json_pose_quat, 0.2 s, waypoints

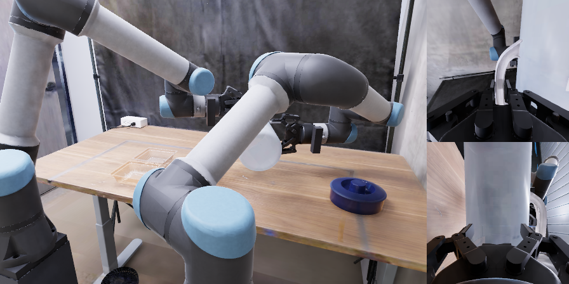R 616 -232 163, -39 92 0, -1 0 100, 85. L 592 -152 273, 49 -87 0, 7 4 -100, 17. Camera -367 -376 486, 88 33 -34, 35 -94 0
{"right": {"position": [0.616, -0.232, 0.163], "rotation": [0.138, 0.146, -0.692, -0.693], "gripper": 0.085}, "left": {"position": [0.592, -0.152, 0.273], "rotation": [0.208, -0.152, 0.690, -0.676], "gripper": 0.017}}

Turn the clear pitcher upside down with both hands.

{"right": {"position": [0.615, -0.233, 0.160], "rotation": [0.183, 0.101, -0.700, -0.683]}, "left": {"position": [0.605, -0.148, 0.269], "rotation": [0.164, -0.194, 0.682, -0.686], "gripper": 0.000}}
